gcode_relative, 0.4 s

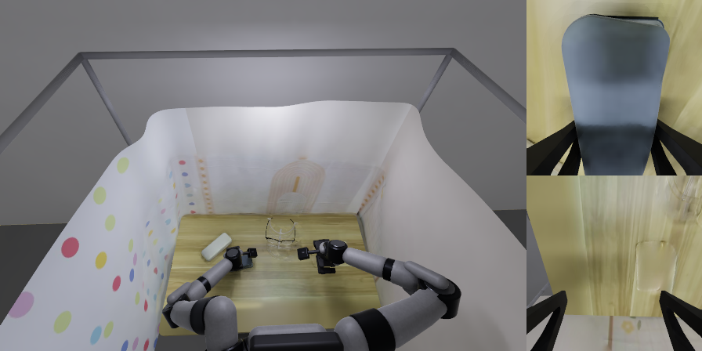R 335 -193 233, -1 -1 -100, 100 0 -1, 90. L 411 186 24, -2 0 -100, -98 -19 2, 57. Camera -49 69 1277, 64 -2 -77, -3 -100 1

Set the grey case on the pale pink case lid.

T1 G91 G1 X0.0 Y0.0 Z0.0 A0.0 B0.0 C0.0 S89.8
T2 G91 G1 X1.0 Y0.5 Z38.1 A0.0 B0.1 C0.0 S16.3
